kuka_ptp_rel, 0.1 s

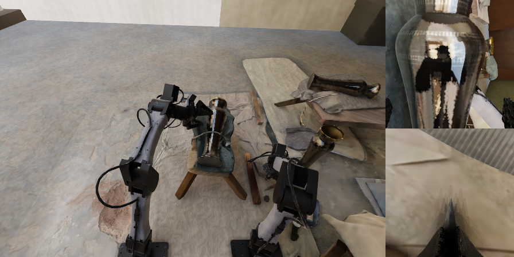R joints -23 102 56 -21 13 34, 333 -417 20, 25 -36 -90, -86 -51 -3, 11. L joints -15 122 137 -62 58 -34, 435 -37 344, 12 -91 -40, -19 -41 89, 93. Camera -115 28 870, 68 -1 -73, -2 -100 0

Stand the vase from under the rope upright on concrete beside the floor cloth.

R: GRIP(0.0)
L: PTP_REL {A1 -0.54, A2 0.46, A3 0.22, A4 -0.19, A5 -0.02, A6 0.05}
L: GRIP(93.6)
